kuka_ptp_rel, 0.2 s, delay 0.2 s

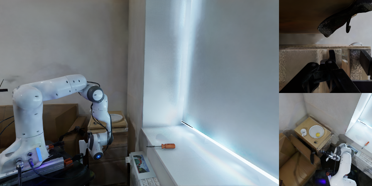R joints -10 75 8 -107 104 96 -97, 488 256 -21, 36 93 4, -1 -3 100, 44. Camera -204 -844 553, 79 59 -13, 60 -80 2

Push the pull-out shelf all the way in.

PTP_REL {A1 0.16, A2 0.10, A3 0.23, A4 0.33, A5 0.24, A6 0.23, A7 0.12}
GRIP(43.9)
